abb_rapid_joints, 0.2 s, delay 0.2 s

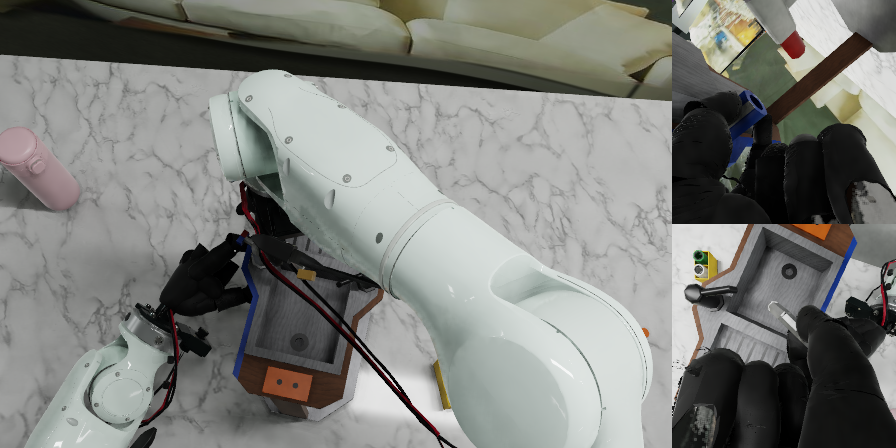R joints 33 -98 -42 -62 63 29 61, 411 66 322, -65 40 -65, -55 34 76, 5, tips 24 -142 179, 15 -154 178, -10 -138 116, 10 -132 107, 20 -121 92. L joints 98 -62 -73 -92 17 -30 7, 429 91 191, 4 -98 18, 100 4 0, 22, tips -1 138 191, 2 171 195, -10 135 108, 3 134 100, 19 124 92. Camera 168 -31 1122, 34 3 -94, 8 -100 0
T_ROB_R: MoveAbsJ [32.5,-98.2,-42.4,-61.9,63.4,29.3,60.7], vmax, fine, tool0;
T_ROB_R: g_MoveTo 4.6;
T_ROB_R: Set_thumb [24.3,-141.9,179.3];
T_ROB_R: Set_index [14.7,-154.1,178.2];
T_ROB_R: Set_middle [-10.3,-138.0,115.9];
T_ROB_R: Set_ring [10.5,-132.5,107.2];
T_ROB_R: Set_little [20.1,-121.2,92.2];
T_ROB_L: MoveAbsJ [98.1,-61.6,-72.7,-91.8,16.7,-29.9,7.2], vmax, fine, tool0;
T_ROB_L: g_MoveTo 21.9;
T_ROB_L: Set_thumb [-0.6,138.0,190.9];
T_ROB_L: Set_index [1.5,170.8,195.3];
T_ROB_L: Set_middle [-9.7,134.7,108.2];
T_ROB_L: Set_ring [3.0,134.0,100.4];
T_ROB_L: Set_little [19.4,123.8,92.5];

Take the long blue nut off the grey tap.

T_ROB_R: MoveAbsJ [30.4,-100.9,-42.8,-56.0,57.0,12.2,65.2], vmax, fine, tool0;
T_ROB_R: g_MoveTo 0.0;
T_ROB_R: Set_thumb [23.7,-142.0,179.4];
T_ROB_R: Set_index [14.7,-154.4,178.4];
T_ROB_L: g_MoveTo 0.0;
T_ROB_L: Set_thumb [-0.9,138.2,190.7];
T_ROB_L: Set_index [1.5,170.9,195.4];
